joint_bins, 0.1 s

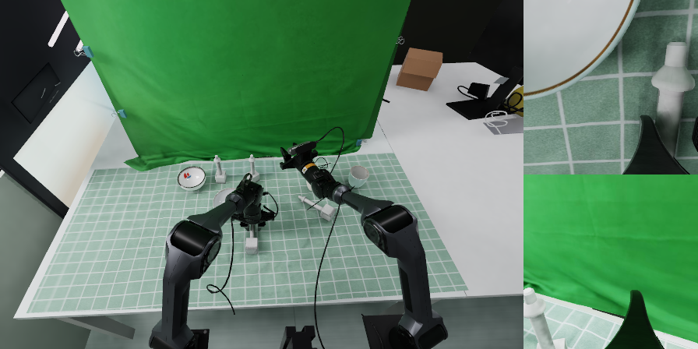R joints 24 129 -91 0 -25 -1, 593 -35 176, 90 41 -15, 41 -91 0, 45. L joints -29 119 -85 1 60 -27, 355 105 26, -1 0 -100, -4 -100 0, 32. Camera -84 70 855, 64 0 -77, -3 -100 -2

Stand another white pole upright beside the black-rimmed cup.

128 128 128 128 128 128 115 128 128 128 128 128 128 54
